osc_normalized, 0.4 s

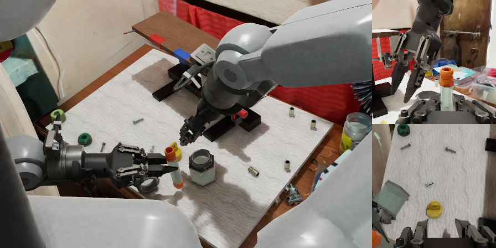R 455 -64 114, 25 43 -87, 87 -50 0, 43. L 367 -42 127, 20 -96 -19, -98 -20 0, 20. Camera -123 -199 736, 69 16 -70, 12 -99 -12

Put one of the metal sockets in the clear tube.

[-0.089, -0.375, 0.188, -0.028, 0.003, 0.004, 0.03, 0.000, 0.000, 0.000, 0.000, 0.000, 0.000, 0.84]
